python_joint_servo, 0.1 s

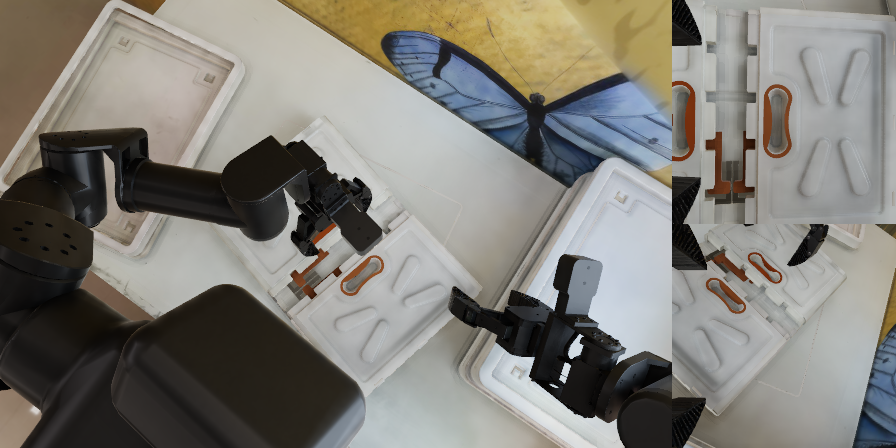R joints -1 -55 -1 -125 -101 79 -20, 321 -188 279, 20 52 -83, 49 -79 -37, 105. L joints -26 38 -63 -122 -37 52 -80, 298 65 167, -6 -25 -97, -97 26 0, 105. Camera 147 -29 1157, 16 10 -98, 55 -83 0
right.servo_j([-0.026, -0.961, -0.017, -2.176, -1.760, 1.383, -0.355])
right.gripper.move(0.105)
left.servo_j([-0.455, 0.661, -1.091, -2.126, -0.651, 0.906, -1.390])
left.gripper.move(0.105)

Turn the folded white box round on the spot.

right.servo_j([-0.025, -1.037, 0.030, -2.184, -1.762, 1.300, -0.325])
left.servo_j([-0.452, 0.651, -1.104, -2.107, -0.656, 0.899, -1.383])
